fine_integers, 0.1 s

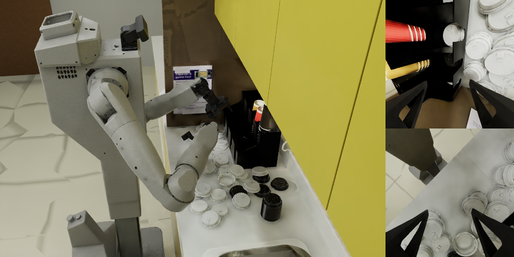R 351 -70 120, -27 27 -92, 71 70 0, 89. L 546 215 172, 56 -3 -83, -83 6 -56, 88. Camera 126 -1529 1305, 12 82 -56, 99 -15 0
35149,-7015,11971,-10656,-25552,-2091,8897,54598,21464,17197,-18262,19485,-5885,8810

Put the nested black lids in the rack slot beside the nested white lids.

done
